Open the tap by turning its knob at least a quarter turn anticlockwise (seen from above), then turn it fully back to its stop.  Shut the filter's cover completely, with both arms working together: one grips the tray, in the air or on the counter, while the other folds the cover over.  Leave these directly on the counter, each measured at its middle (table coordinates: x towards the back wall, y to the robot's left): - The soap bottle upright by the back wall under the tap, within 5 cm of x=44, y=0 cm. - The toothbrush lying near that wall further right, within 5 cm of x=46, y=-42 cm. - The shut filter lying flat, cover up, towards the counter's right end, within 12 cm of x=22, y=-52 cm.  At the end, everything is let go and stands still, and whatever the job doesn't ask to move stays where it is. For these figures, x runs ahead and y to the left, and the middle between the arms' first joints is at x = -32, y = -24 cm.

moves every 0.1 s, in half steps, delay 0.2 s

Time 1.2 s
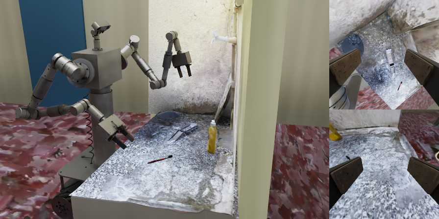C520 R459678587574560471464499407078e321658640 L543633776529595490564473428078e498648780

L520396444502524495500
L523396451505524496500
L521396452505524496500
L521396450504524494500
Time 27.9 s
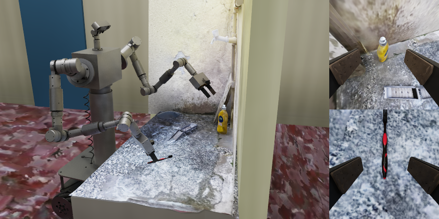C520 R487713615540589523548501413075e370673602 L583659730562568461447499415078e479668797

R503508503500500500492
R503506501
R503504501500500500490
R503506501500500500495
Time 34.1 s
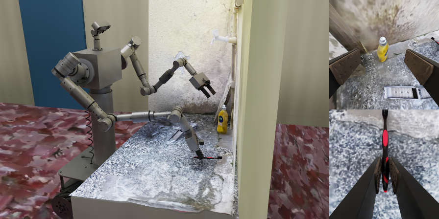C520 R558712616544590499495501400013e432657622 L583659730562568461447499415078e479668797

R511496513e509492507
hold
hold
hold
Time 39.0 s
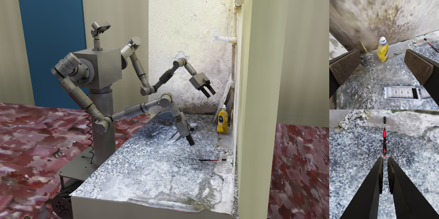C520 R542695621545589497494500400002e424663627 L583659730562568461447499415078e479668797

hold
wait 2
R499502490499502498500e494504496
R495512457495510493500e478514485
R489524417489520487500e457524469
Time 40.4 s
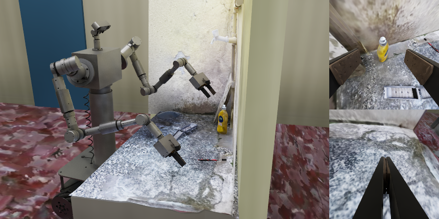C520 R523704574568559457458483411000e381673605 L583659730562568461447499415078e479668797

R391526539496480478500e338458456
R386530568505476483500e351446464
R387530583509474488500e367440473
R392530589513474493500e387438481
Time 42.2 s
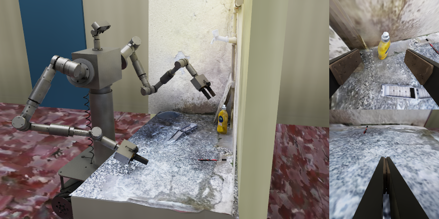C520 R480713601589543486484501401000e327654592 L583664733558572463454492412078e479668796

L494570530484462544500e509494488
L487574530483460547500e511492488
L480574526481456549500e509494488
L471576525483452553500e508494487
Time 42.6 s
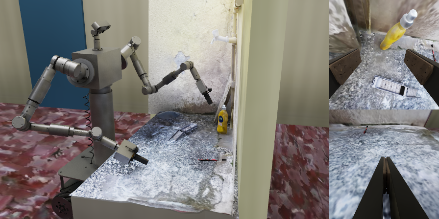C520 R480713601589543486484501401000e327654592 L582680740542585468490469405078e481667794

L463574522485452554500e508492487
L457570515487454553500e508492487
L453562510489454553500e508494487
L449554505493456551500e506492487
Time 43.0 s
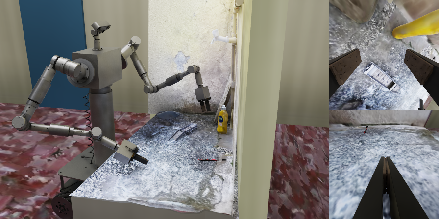C520 R480713601589543486484501401000e327654592 L575694745521593469532463413078e482665792

L446546502494460549500e506494487
L446538498495464546500e504494488
L452532496498468541500e504494488
L457522494499474534500e503494490
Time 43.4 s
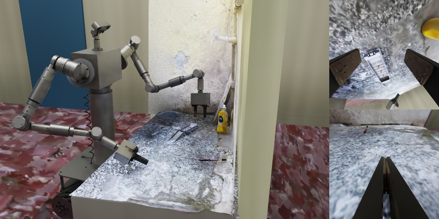C520 R480713601589543486484501401000e327654592 L563707746493594466573481434078e484664789

L464516494499480528500e504496492
L473512495499486522500e502496495
L484506497500492513500e503498497
L495500498499496504500e501498497
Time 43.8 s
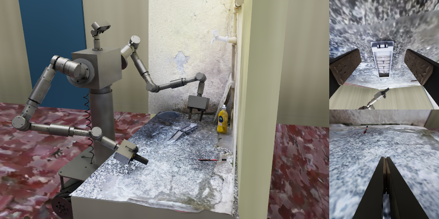C520 R480713601589543486484501401000e327654592 L555711745478590463585498447078e484663788

hold
hold
hold
hold
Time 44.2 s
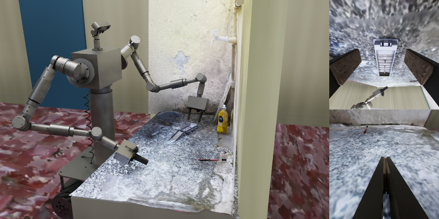C520 R480713601589543486484501401000e327654592 L554711745477590462585500448078e485663787

L504510501
L510518499503502501500
L507522495
L504520494
L497522492
L495522491
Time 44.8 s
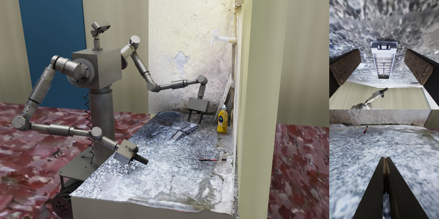C520 R480713601589543486484501401000e327654592 L555715744476590463585501447078e485663787

L495520493
L496516495
L497510497
L497506497
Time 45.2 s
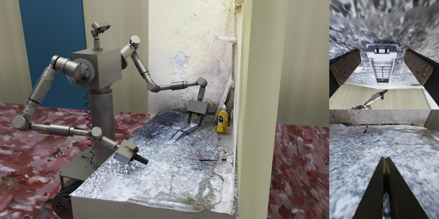C520 R480713601589543486484501401000e327654592 L555719742476590463585501447078e485663787

L499504498500502500490
L500502500500502500490
L500500500499500498481
L500500500499500498481
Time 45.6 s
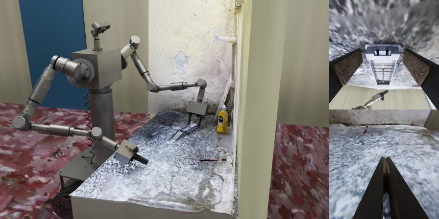C520 R480713601589543486484501401000e327654592 L554720742475590464585502447069e484663787

L500500500500500500481
L500500500500500500481
L500500500500500500490
L500500500500500500490
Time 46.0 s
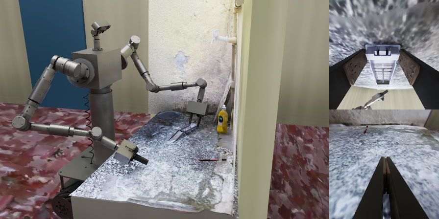C520 R480713601589543486484501401000e327654592 L554719742476590463585501447055e484663787

L500484500500500500490
L500468500
L496462495498500501490
L493458487496500501490
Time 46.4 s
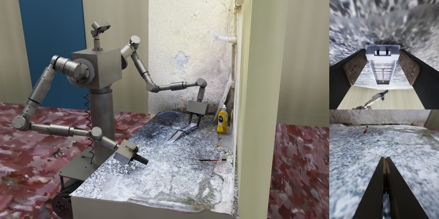C520 R480713601589543486484501401000e327654592 L554717743476590464585501447055e484663787

L488460479493500505490
L484458474491500505490e505496496
L490476484e503500501
L499494496
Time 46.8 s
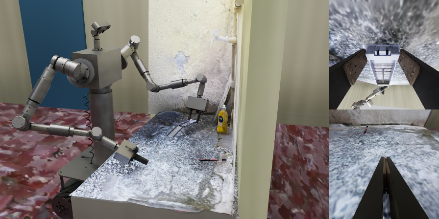C520 R480713601589543486484501401000e327654592 L552708738474588460585501447055e485662785

L500500500
hold
hold
hold
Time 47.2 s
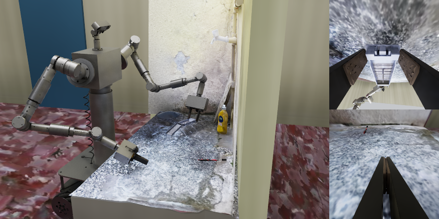C520 R480713601589543486484501401000e327654592 L551707738474587459585500447055e485662785

L502498493e502498499
L508492474501498496490e504496499
L514486448499498492490e506494500
L515478423497498491490e512492498
L513470400496496489490e514488497
L506466381495494487490e515486495
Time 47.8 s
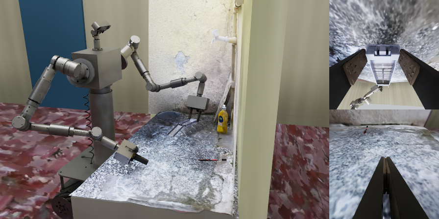C520 R480713601589543486484501401000e327654592 L553705728478588458585497448055e486661785

L492466365493494487490e515484495
L476470356491494493490e517482494
L458476353492494494490e518480491
L441482353490494497490e518480490
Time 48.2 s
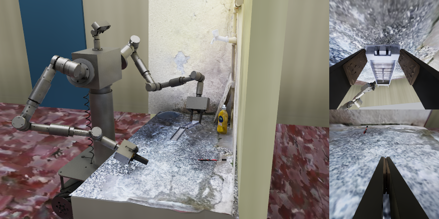C520 R480713601589543486484501401000e327654592 L552698699487587453588487454055e489658784

L426494359492494501490e517478488
L416506373493492505490e514478486
L411516387494490508490e512480487
L408528403495490510490e512480487
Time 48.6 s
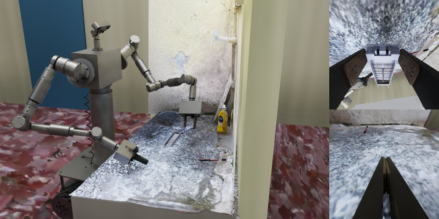C520 R480713601589543486484501401000e327654592 L537696669490584447591486460055e493653782

L412536419498490511490e511482488
L420542437498488513490e506484487
L431542450500488511490e505486490
L443542465501490510490e505488490
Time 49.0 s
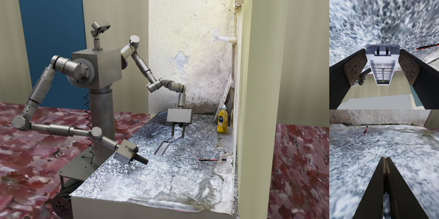C520 R480713601589543486484501401000e327654592 L519703652487582444595494469055e495649779

L455536476501490508490e504490492
L469526484500492506490e501494496
L482516492e501496496
L494506496e499498498
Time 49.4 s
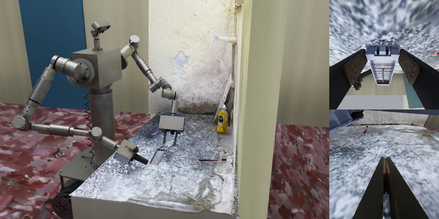C520 R480713601589543486484501401000e327654592 L509711646486581443597500476055e496647777

hold
hold
hold
hold
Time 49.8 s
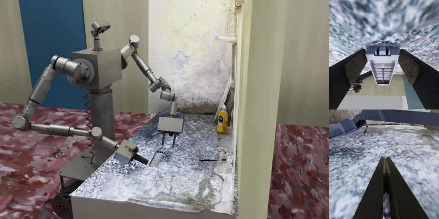C520 R480713601589543486484501401000e327654591 L508712646486581443597500476055e496647777

R509500497
R521500493
R524500491
R524500489
R524500489497498499500 Le487512498
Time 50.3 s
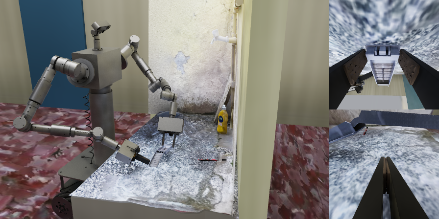C520 R484712599589543486484501401000e330655590 L508712646486581443597500476055e495647777

R523498492 Le484512497
R523498492
R523500492
R523500492
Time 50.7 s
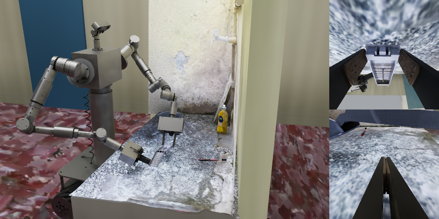C520 R489712597590542487485500401000e334656587 L508712645486581443597500476055e494648776

R523500494
R523502492 L501502502
R523504492500498500500 L498502501503500501490e485508493
R519500493 L501506502508498499490e485500482
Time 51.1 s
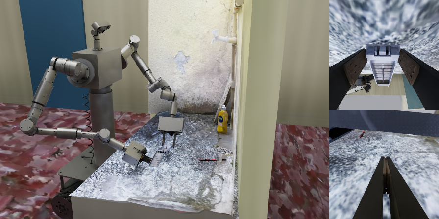C520 R493712596590542487485500401000e339657584 L509712646486581443597500476055e494648776

R514494493 L497508499512498498490
R509486495 L500506500511500496490
R506480498 L500502500508500497490
R505476502 L500504500508500499490
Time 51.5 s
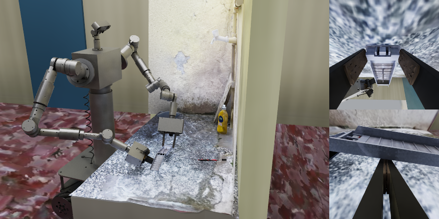C520 R496712594589543487486500401000e342656581 L509713646488585448597500477055e492647772

R503476503 L501506502510502499490
R503476508 L500504500509502497490
R504478511 L500504500509500497490
R505478515 L498504501508500497490
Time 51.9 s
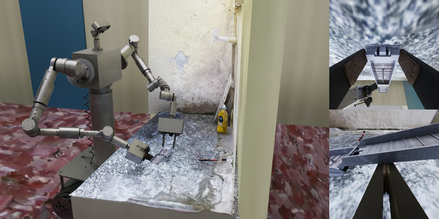C520 R496708595589543487485500401000e343655579 L509714646488587453597501478055e492644769

R503480516 L498504501508502497490
R505486520 L498504501510502499490
R505492521 L498504501510500499490
R506492523 L498502501508500497490e487492481
